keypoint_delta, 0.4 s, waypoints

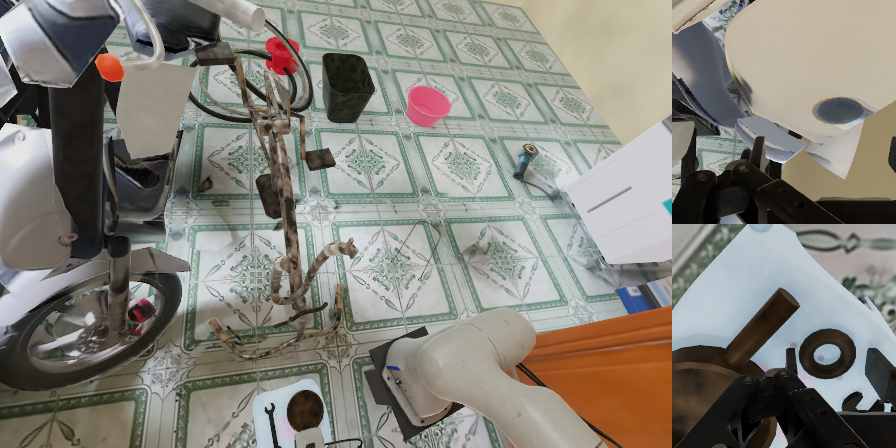R 93 1056 -152, -10 99 7, -57 0 -82, 53. L -786 389 -22, -16 89 43, -94 0 -35, 87. Camera 1218, 16 86 49, 98 -19 0

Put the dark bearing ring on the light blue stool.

R499450502499501495503501502 L500500500496500498504500502
